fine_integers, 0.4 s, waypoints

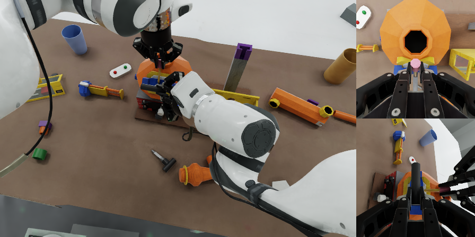R 492 115 226, 53 65 -54, 71 -1 70, 17. L 575 136 238, 7 -1 -100, -1 -100 0, 17. Camera 140 4 763, 45 8 -89, 19 -98 1
49240,11513,22560,16171,21807,14890,1655,57460,13576,23804,31348,-171,1093,1674

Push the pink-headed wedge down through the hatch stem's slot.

49266,11528,22563,16163,21804,14889,17,57227,13537,23700,31353,-165,1093,0
